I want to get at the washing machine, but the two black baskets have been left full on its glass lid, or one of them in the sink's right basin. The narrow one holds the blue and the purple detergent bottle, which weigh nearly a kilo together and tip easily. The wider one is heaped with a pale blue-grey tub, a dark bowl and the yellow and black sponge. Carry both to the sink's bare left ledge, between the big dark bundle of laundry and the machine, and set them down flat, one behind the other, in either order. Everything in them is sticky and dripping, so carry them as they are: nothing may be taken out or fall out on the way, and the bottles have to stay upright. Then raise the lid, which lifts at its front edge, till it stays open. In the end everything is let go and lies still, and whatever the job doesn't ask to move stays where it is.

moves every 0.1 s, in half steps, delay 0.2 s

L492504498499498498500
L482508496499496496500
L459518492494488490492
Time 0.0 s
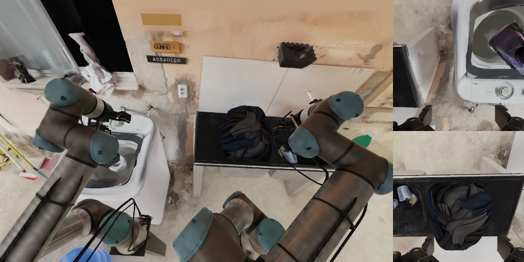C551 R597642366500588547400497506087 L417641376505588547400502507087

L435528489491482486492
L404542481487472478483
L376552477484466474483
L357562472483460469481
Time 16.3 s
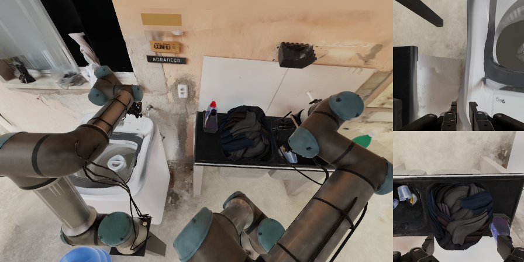C551 R598642367500588547400497506087 L417688427531595501405531502020

R616594558490490506490
R638610569488488507484
R650622577486488507484
R658628580486488507483
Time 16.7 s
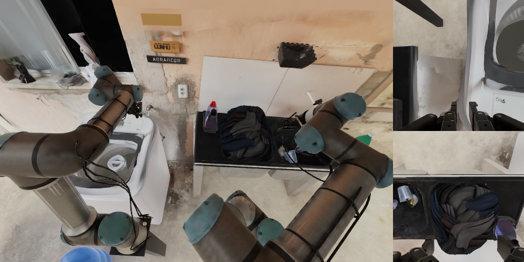C551 R606648371498589545400496504087 L417688427531595501405531502020

R664630582486488507489
R666632582486488507486
R668634583486488507489
R668634583486488507486
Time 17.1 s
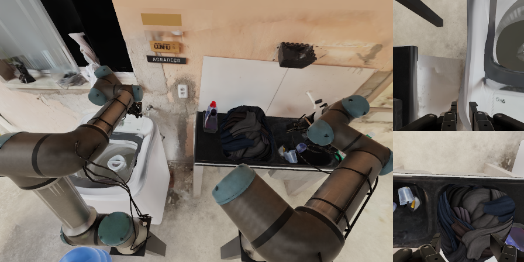C551 R624663380493591540400493499072 L417688427531595501405531502020

R668634583486488507489
R668634583488488507485
R668634583488486507488
R668636583488486507485
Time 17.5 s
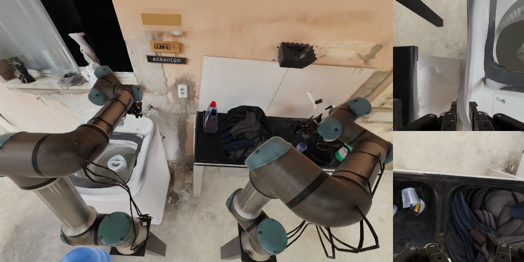C551 R646680391488594533401489494060 L417688427531595501405531502020

R668636583486486507488
R668636583486488507486
R668636583486488507489
R668636583486488507486
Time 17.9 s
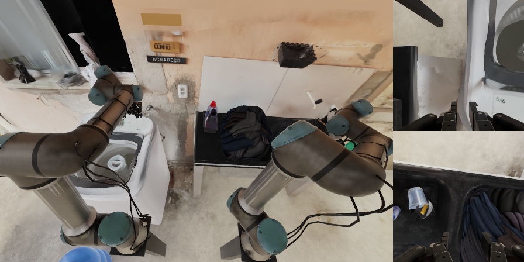C551 R666696402483595527402486489048 L417688427531595501405531502020

R668636583486488507489
R668636583486488507485
R666636582486488507488
R660644579486486507485
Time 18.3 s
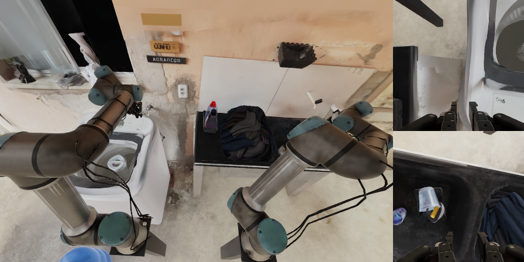C551 R687712412479596521403482485037 L417688427531595501405531502020

R653652573486486507488
R637670563488488507489
R621684553490490506492
R594700539493494504494
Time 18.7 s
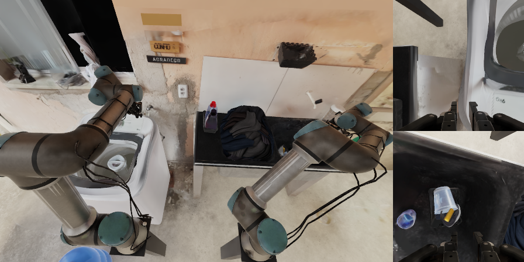C551 R706729422475596514404478481025 L417688427531595501405531502020

R574712528495496503500
R552718514
R537720507
R528702503
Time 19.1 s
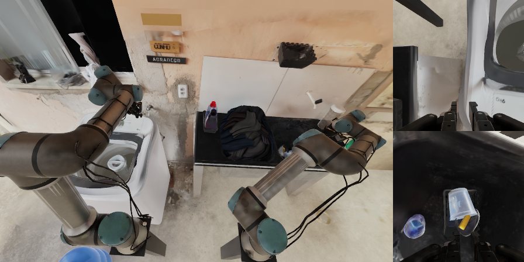C551 R719752427473596510405476478018 L417688427531595501405531502020

R520682501
R515640499
R511606498
R507570497
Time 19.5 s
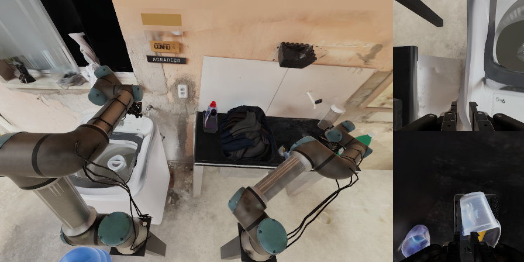C551 R723776428473596509406475478018 L417688427531595501405531502020

R504542499
R502524499
R502512499
R500508498
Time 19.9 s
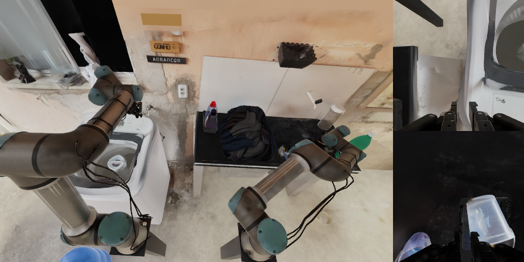C551 R724786428473596509406475478018 L417688427531595501405531502020

R500504498
hold
hold
hold
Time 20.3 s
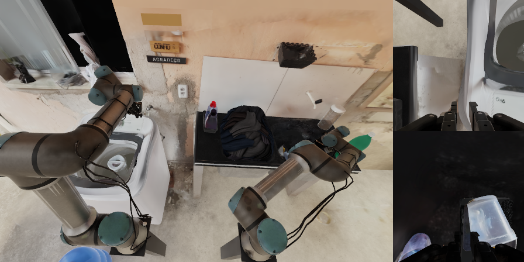C551 R724787428473596509406475478018 L417688427531595501405531502020

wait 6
R498510500
R494520499
R488550497
R481578495
R482598496
R484608496
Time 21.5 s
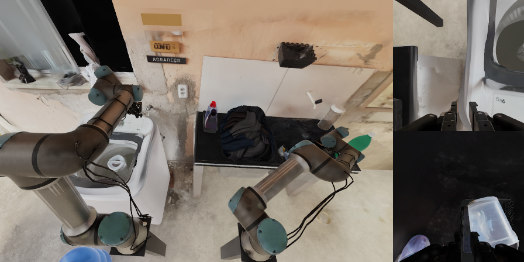C551 R723789428473596509406475478018 L417688427531595501405531502020

R486596499500502500500
R488580499
R489560502500502502500
R489548502
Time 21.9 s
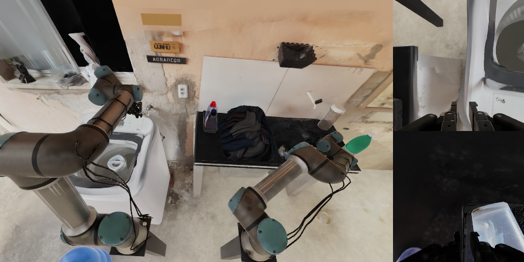C551 R722801427473596509406475478018 L417688427531595501405531502020

R487540501499500506500
R487536501
R485536501499500506500
R485534501499500506500
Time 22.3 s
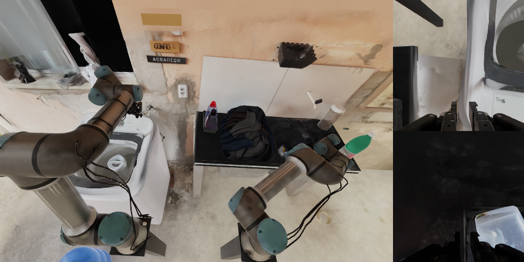C551 R720808426472595509406474479018 L417688427531595501405531502020

R487532501
R487530501499500506500
R489522502
R491514502
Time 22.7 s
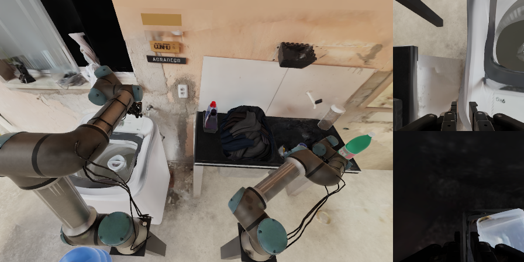C551 R719812426469595509406472479018 L417688427531595501405531502020

R495508503501500502482
R497504503502500500482
R497502503502500500482
hold
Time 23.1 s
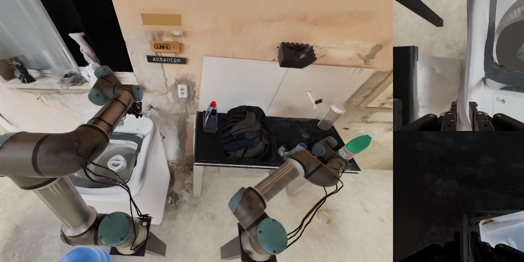C551 R718814426468594508407470480018 L417688427531595501405531502020

R500500502500500500490
hold
hold
hold
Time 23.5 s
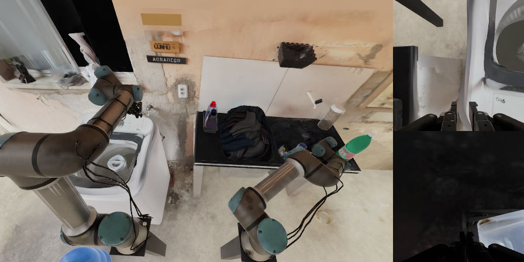C551 R718814426468594509407470479004 L417688427531595501405531502020

hold
hold
hold
hold
